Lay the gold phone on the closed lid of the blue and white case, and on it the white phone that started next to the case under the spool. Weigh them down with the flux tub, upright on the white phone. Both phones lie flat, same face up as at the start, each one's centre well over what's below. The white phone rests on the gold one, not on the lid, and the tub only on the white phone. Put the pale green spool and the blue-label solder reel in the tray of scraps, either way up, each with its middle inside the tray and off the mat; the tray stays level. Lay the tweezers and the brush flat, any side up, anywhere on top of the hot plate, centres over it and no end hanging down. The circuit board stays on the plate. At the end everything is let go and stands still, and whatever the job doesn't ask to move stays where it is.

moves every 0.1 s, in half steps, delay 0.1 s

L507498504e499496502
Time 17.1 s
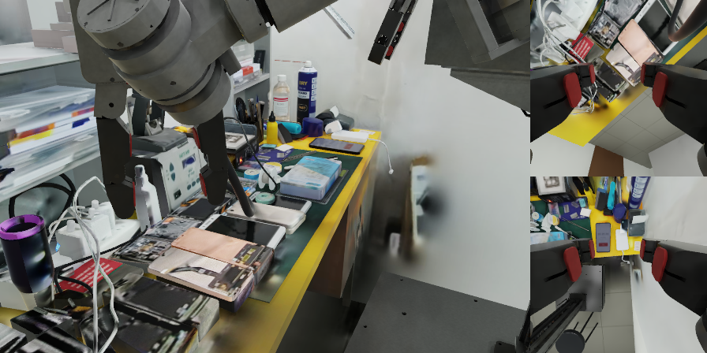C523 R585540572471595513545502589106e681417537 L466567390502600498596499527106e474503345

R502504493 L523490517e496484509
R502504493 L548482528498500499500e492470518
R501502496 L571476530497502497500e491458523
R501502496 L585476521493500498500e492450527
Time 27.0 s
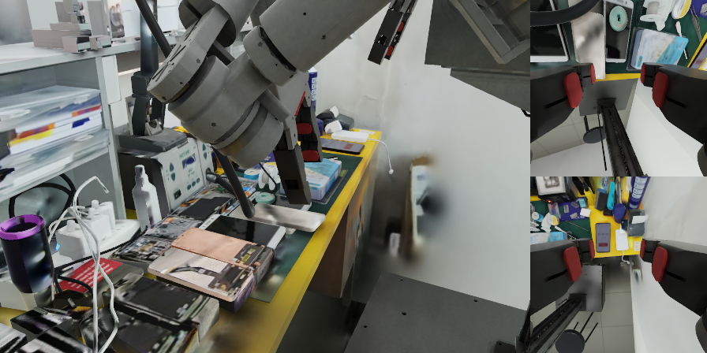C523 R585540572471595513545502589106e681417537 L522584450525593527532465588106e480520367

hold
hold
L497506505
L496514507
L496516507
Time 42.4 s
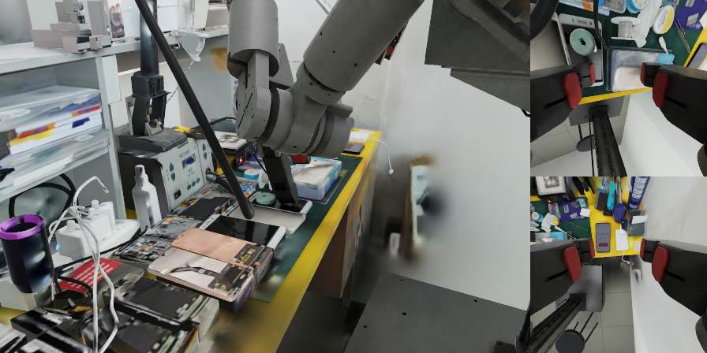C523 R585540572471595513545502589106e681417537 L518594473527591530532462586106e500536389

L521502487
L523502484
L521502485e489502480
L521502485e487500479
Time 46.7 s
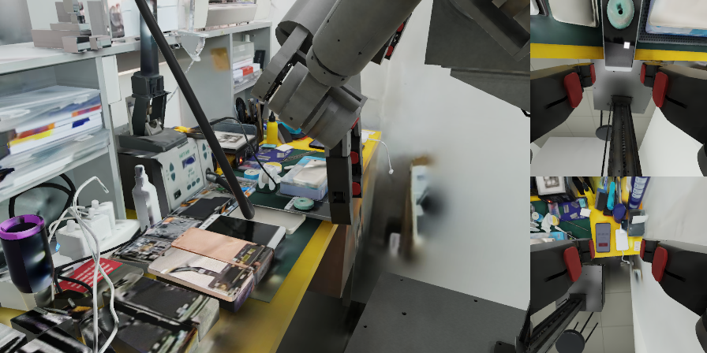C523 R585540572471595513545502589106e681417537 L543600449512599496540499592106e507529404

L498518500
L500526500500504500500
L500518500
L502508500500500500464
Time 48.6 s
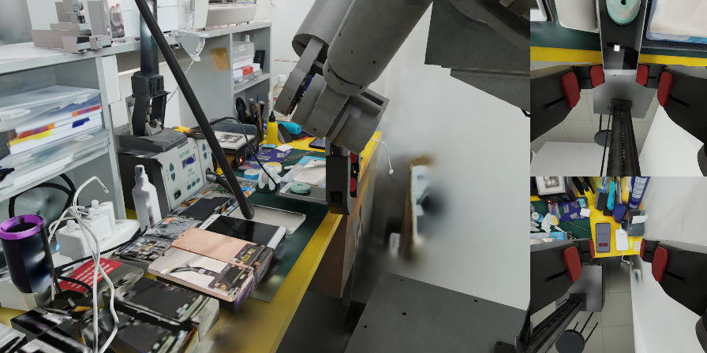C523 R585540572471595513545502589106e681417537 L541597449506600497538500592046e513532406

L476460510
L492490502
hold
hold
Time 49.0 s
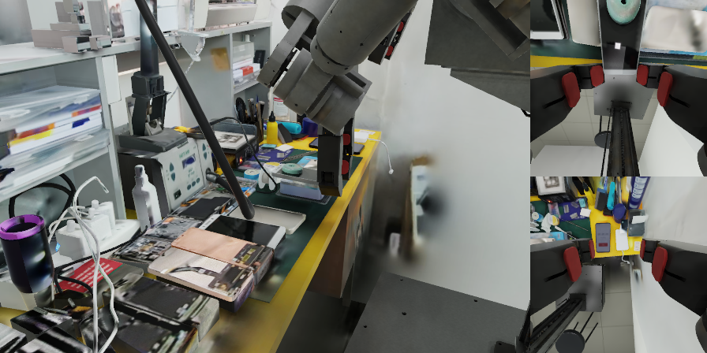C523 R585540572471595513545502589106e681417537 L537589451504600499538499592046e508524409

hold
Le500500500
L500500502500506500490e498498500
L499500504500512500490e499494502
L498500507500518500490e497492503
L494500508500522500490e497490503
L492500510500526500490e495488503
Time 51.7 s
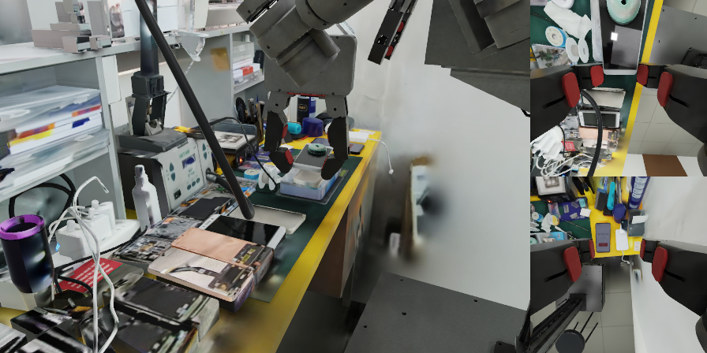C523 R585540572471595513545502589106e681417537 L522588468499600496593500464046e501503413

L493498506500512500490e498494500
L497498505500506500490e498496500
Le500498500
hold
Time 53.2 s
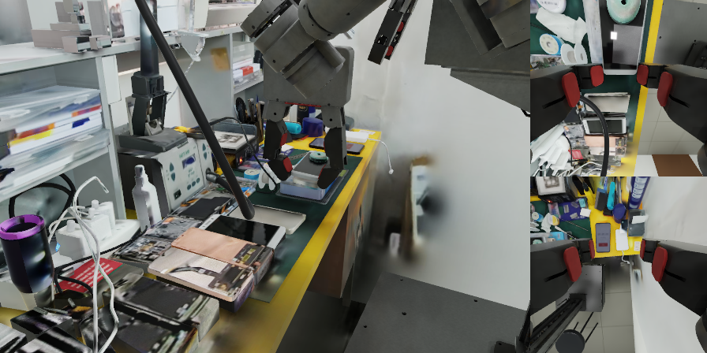C523 R585540572471595513545502589106e681417537 L521594469499600497590499457046e503508412

L498498499500500500540
L500494500500500500507
L500488500500500500516
L500482500
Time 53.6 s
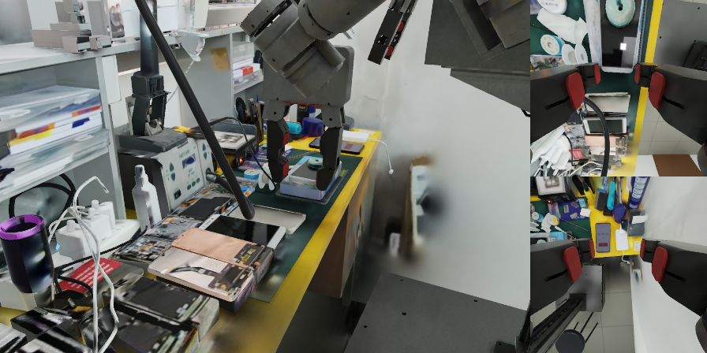C523 R585540572471595513545502589106e681417537 L521593469499600497590500457082e503507412

L500470500500500500506
L500460500500500500506
L500450500500500500518
L500444498500500500523
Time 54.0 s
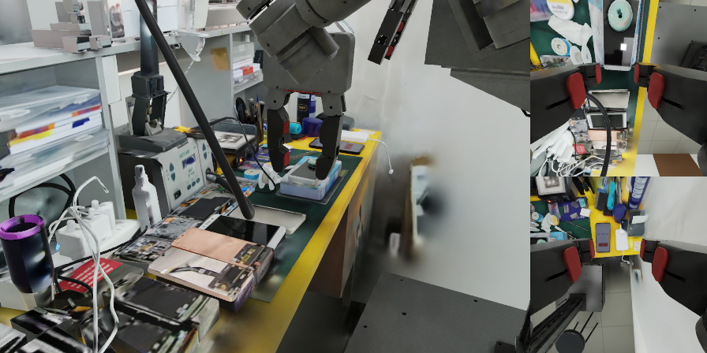C523 R585540572471595513545502589106e681417537 L521586470499600497590500456092e501501413

L498460499500500500505
L500478500
L500490500
hold
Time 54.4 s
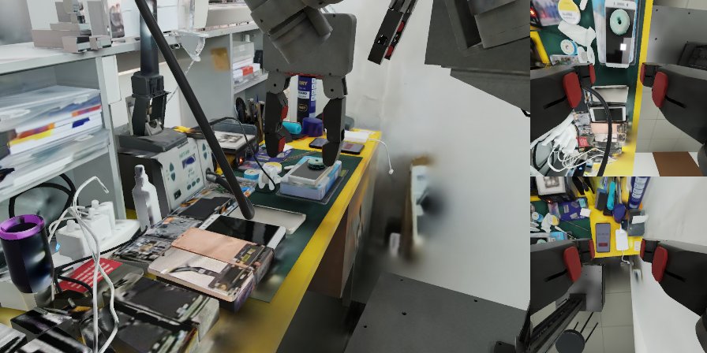C523 R585540572471595513545502589106e681417537 L521578469499600497590500456106e500494413

hold
hold
L501498494e497500497
L501496479500498498500e485506487
L499494461501498496500e473514474
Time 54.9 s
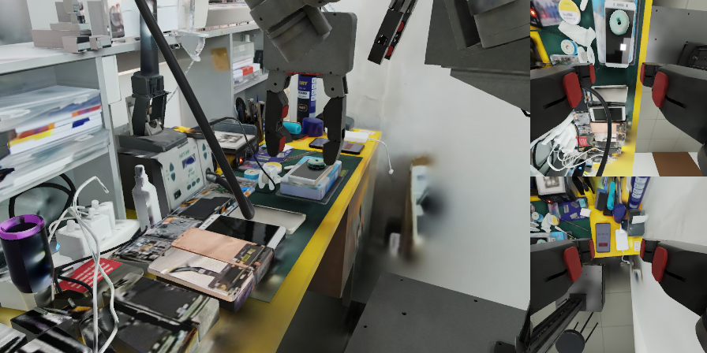C523 R585540572471595513545502589106e681417537 L521578469499600497590499456106e499494412

L496492441501496496500e462522460
L493490428501496498500e458524453
L487490421502496500500e456524447
L485492419502496500500e460522446
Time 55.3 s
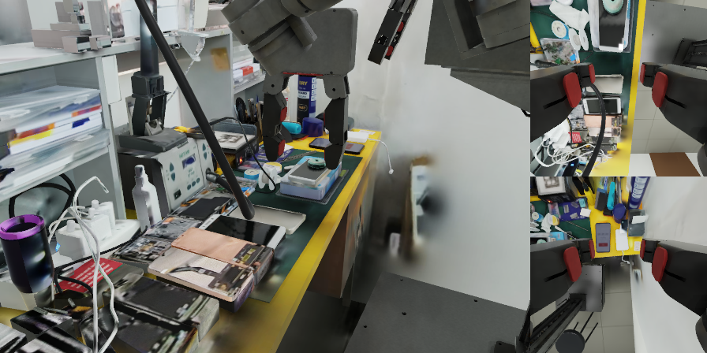C523 R585540572471595513545502589106e681417537 L520576456501600499591498458106e492498405

L484494426502496501500e467520450
L484496440e476514461
L489498464e486508475
L497500486e496502491
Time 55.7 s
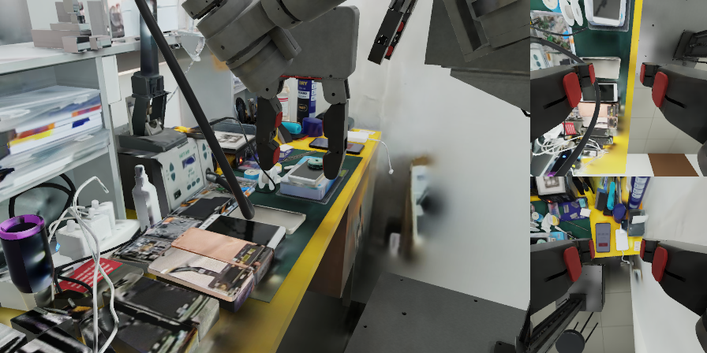C523 R585540572471595513545502589106e681417537 L517575442501600500592499460106e486501395

hold
hold
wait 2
R501502498498502500500e498500500
R503508489493506498500e488494501
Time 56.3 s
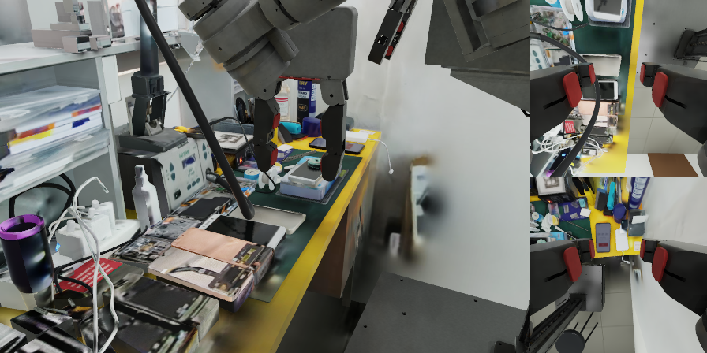C523 R585540572471595512545502589106e680416537 L516575441501600500592499461106e485502394

R505514478486512495500e474488502
R506520466480520493500e461484501
R506526457477528491500e449480502
R505530452473532490500e439480502
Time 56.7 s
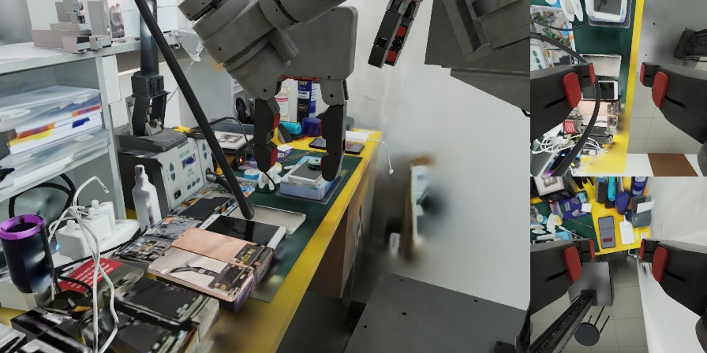C523 R586544566476597504555510583106e674414538 L516575441501600500592499461106e485502394

R498528449471536489500e425480504
R491528447468542487500e413482507
R485528446468548485500e405486506
R476528452470550485500e399492508
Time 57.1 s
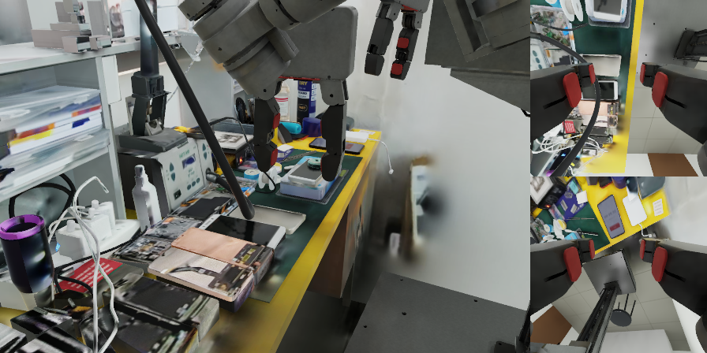C523 R585550555483598488578521559106e658410539 L517575441501600500592499461106e485502394

R465530459470552485500e393500509
R455532468472554484500e387508509
R447534478476556485500e386516507
R441538487478556487500e390524504
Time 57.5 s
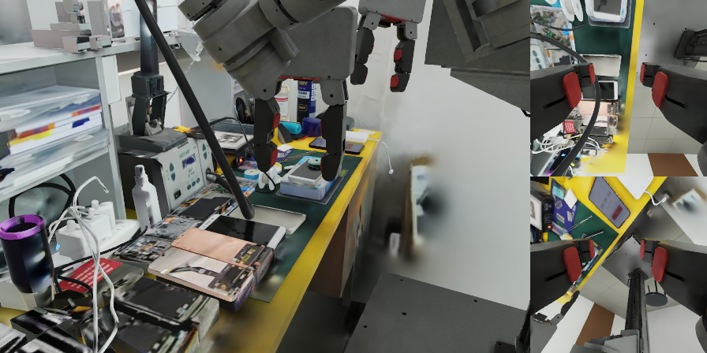C523 R577557547486595472596519519106e635411541 L517575441501600500592499461106e485502394

R436544497480554486500e388534506
R433548506483552488500e392542505
R433552514487548491500e400548502
R435554520490544492500e409552499
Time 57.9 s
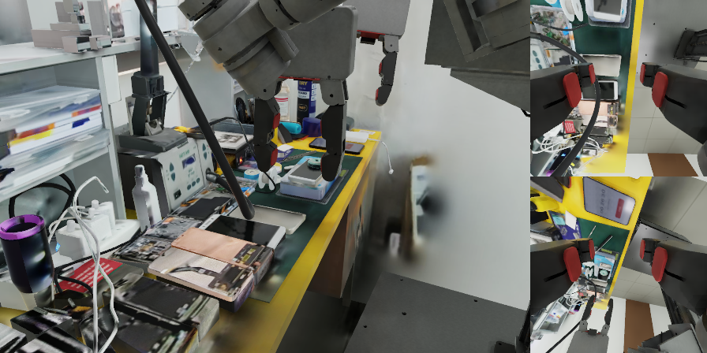C523 R564566547482592466597510478106e612418542 L517575441501600500592499461106e485502394

R435556522492542492500e415558498
R442554522492538494500e425558495
R447552521495534495500e435558495
R451548520495530497500e445554493
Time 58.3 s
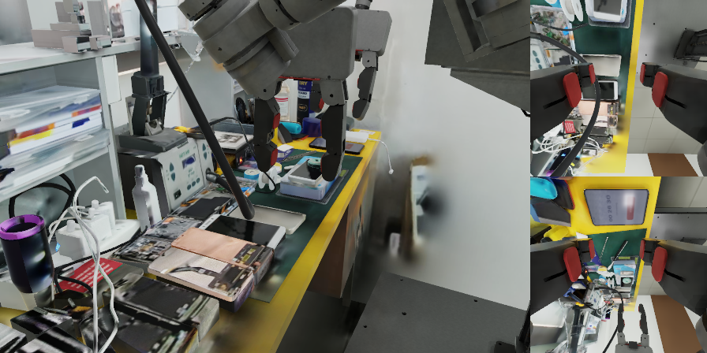C523 R551577552477591466586503449106e595430541 L517575441501600500592499461106e485502394

R457542517496524499500e453550493
R464536515498518499500e463544492
R470528511498516500500e471534492
R481522507498512500500e480524494
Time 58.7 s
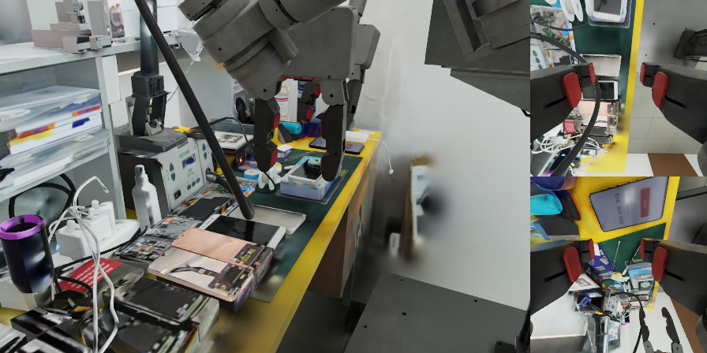C523 R542586556472591468576501435106e585439540 L517575441501600500592499461106e485502394

R488512503e489514497
R496504501e498504499
hold
hold
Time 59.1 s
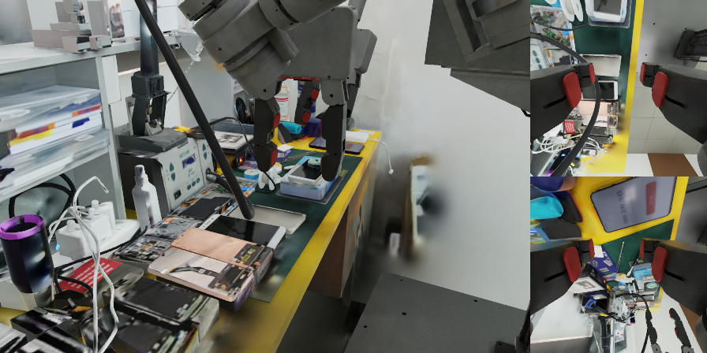C523 R540588556471591469574500432106e583443539 L517575441501600500592499461106e485502394

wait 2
R472504478499506504500e499498486
R421514428494518510500e497496464
R402522392490528511500e497496451
R434518413491526506500e498496459
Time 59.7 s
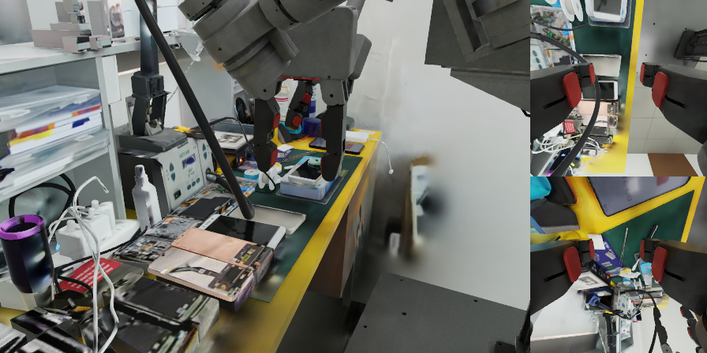C523 R529590546464588469567502426106e582442536 L517575441501600500592499461106e485502394

R474508461497512503500e500498482
R497504497
R500500502
hold
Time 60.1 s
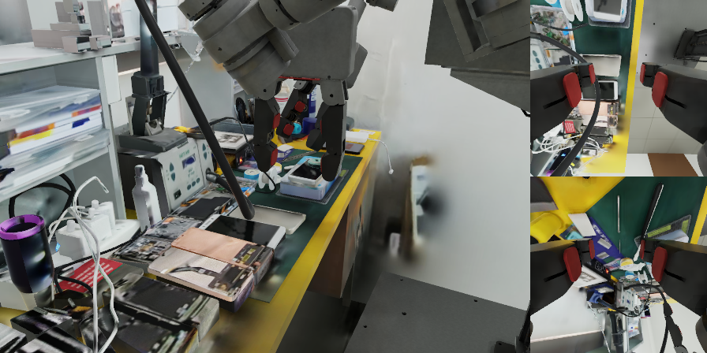C523 R524592537460587470561500421106e582442531 L517575441501600500592499461106e485502394

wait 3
R500502500500500500460
R500504500500500500460
R500504500500500500461e510486535
R500504500500500500464e515482544
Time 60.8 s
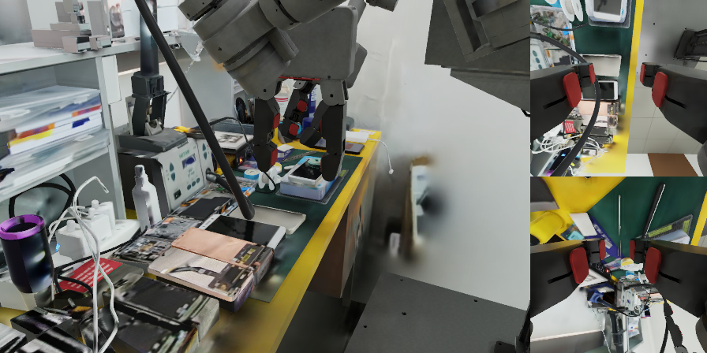C523 R524592537460587470561501421039e582442531 L517575441501600500592499461106e485502394

R499504502500500500506
R499506504500500500515
R500504500
R502504500e509492529
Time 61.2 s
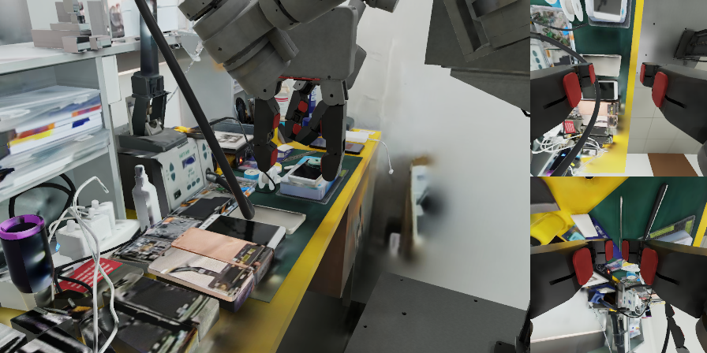C523 R523593538460587470561501421022e584440537 L517575441501600500592499461106e485502394

R500504500500500500508e510490535
R500506498500500500509
R500506502
R500504500
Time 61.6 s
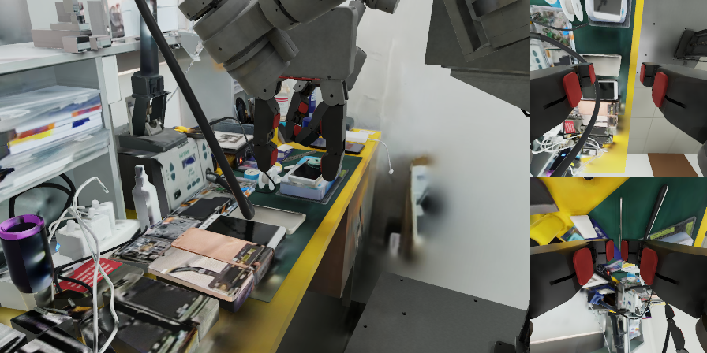C523 R523594538460587470561501421017e585439541 L517575441501600500592499461106e485502394

R500504500500500500508e505498519
R500504500e505498521
R500504502
R500506502500498498508
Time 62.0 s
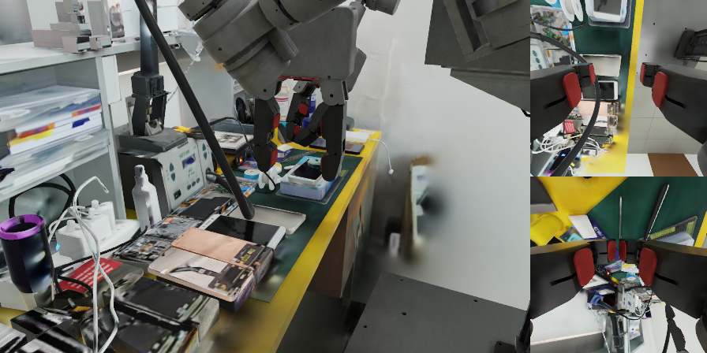C523 R523595538460586470561501421021e586438543 L517575441501600500592499461106e485502394

R500506500500498498509
R502504500
R502504500
R500506500500500500510
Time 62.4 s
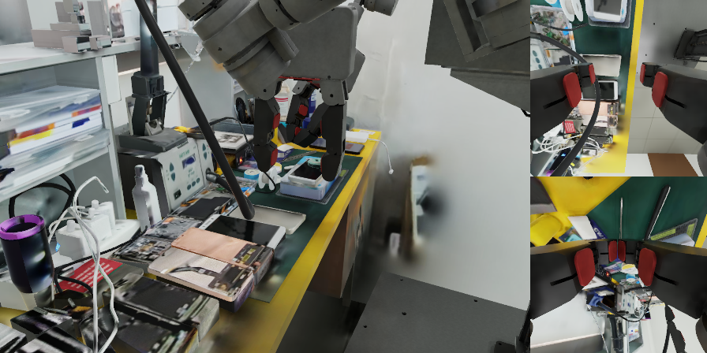C523 R523596538461587470562501421020e585439544 L517575441501600500592499461106e485502394

R500506500e502502516
R500506500e502502516
R498504500
R500504500500500500511
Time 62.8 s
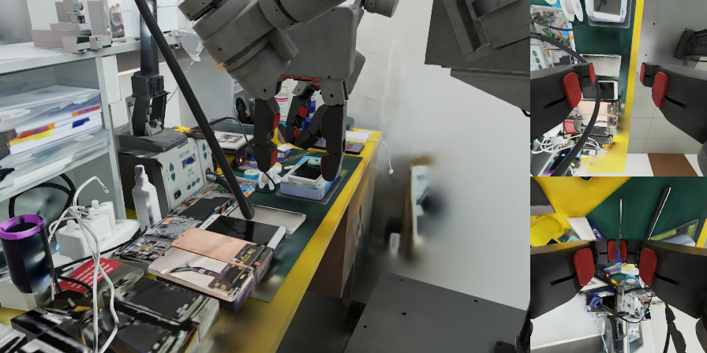C523 R523597538461587470562500421023e585440545 L517575441501600500592499461106e485502394

R502504500
R502504500
R500504500498500500511
R500506500
